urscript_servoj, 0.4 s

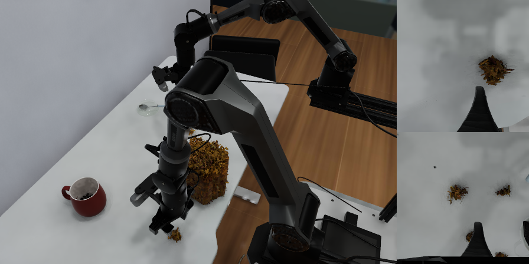R joints 29 141 -109 -5 67 -17, 442 -105 136, 1 -7 -100, 72 -69 5, 52. L joints -1 120 -38 2 11 8, 261 297 66, -1 0 -100, -21 -98 0, 51. Camera 39 618 780, 31 -64 -71, -90 -43 0
servoj([0.5090, 2.4600, -1.9039, -0.0948, 1.1680, -0.2948]) # right
rq_move(123) # right
servoj([-0.0187, 2.1020, -0.6690, 0.0267, 0.1933, 0.1351]) # left
rq_move(124) # left

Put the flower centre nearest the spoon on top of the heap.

servoj([0.4446, 2.5581, -1.9513, -0.1126, 1.0988, -0.3793]) # right
rq_move(121) # right
rq_move(122) # left
